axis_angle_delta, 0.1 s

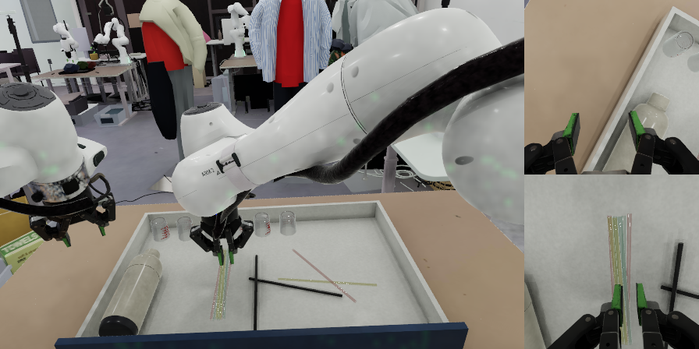R 501 69 60, 7 0 -100, 8 -100 0, 14. L 469 341 158, 37 20 -91, 49 -87 0, 55. Camera -97 -48 556, 89 4 -45, 1 -100 -7

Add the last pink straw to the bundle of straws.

right position: 0.2 -3.3 -0.2; rotation: 0.03 0.26 0.97 3.8; gripper: 1.4
left position: 0.0 0.0 0.0; gripper: 5.5
